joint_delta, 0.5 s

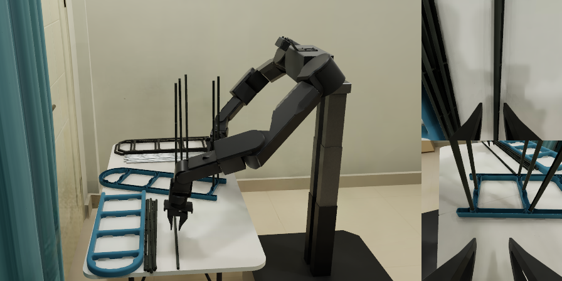R joints -29 57 73 -73 -27 34 -30, 338 -266 86, 30 84 -44, 94 -34 0, 40. L joints 51 -23 -57 37 -17 -61 -15, 534 289 42, 14 -1 -99, -99 1 -14, 25. Camera 560 1785 917, -10 -93 -34, -99 10 0

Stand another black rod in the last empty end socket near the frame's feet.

R500500500500500500500499 L509525473443477517544504
